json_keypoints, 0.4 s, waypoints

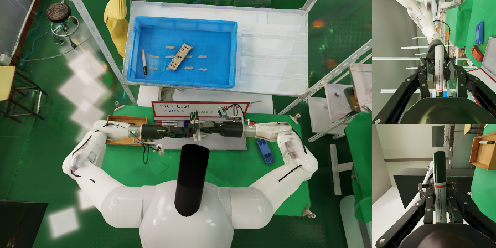R 340 -21 333, 6 100 -1, 0 -1 -100, 17. L 309 -31 333, -2 -100 -1, 0 1 -100, 46. Camera 32 10 1247, 33 -1 -94, 1 -100 1
{"right": {"points": [332.0, -141.0, 333.6, 339.7, -21.1, 351.2, 339.6, -21.3, 314.6]}, "left": {"points": [311.3, 88.8, 333.4, 309.1, -31.0, 299.4, 308.8, -31.4, 365.7]}}

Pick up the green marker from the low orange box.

{"right": {"points": [332.1, -141.0, 333.5, 339.6, -21.2, 342.9, 339.6, -21.3, 322.9]}, "left": {"points": [309.9, 182.0, 325.4, 312.4, 66.6, 278.6, 318.8, 59.2, 344.0]}}
